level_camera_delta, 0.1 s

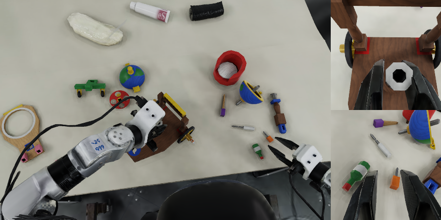R 302 648 159, -62 37 70, 67 -22 71, 25. L -9 598 204, 58 64 50, 66 0 -75, 20. Camera 686, 0 93 37, 100 0 0

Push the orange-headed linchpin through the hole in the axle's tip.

R514504494494509507499 L500500500500500500480
